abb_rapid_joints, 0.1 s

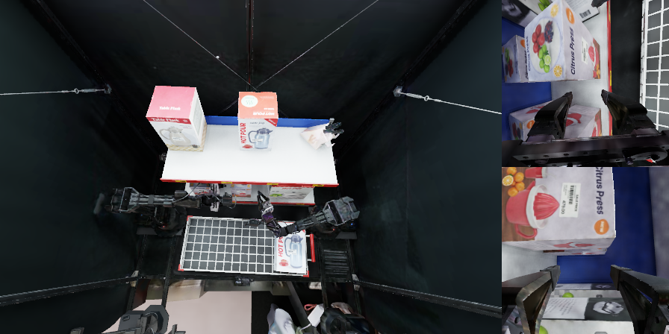R joints 17 5 33 -94 79 44, 96 -60 241, 88 47 -7, 9 -2 100, 55. L joints 3 -20 31 33 51 -3, 109 123 234, 46 -46 -76, -86 0 -52, 55. Camera -216 -6 1286, 41 -1 -91, 2 -100 2
T_ROB_R: MoveAbsJ [16.9,5.3,33.0,-93.9,78.6,44.1], vmax, fine, tool0;
T_ROB_R: g_MoveTo 54.8;
T_ROB_L: MoveAbsJ [2.8,-19.5,30.7,33.4,51.0,-2.7], vmax, fine, tool0;
T_ROB_L: g_MoveTo 55.1;

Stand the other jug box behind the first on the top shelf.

T_ROB_R: MoveAbsJ [23.1,3.4,30.7,-86.2,82.4,39.9], vmax, fine, tool0;
T_ROB_R: g_MoveTo 55.2;
T_ROB_L: MoveAbsJ [-1.6,-21.3,29.2,31.5,54.7,-5.7], vmax, fine, tool0;
T_ROB_L: g_MoveTo 55.2;
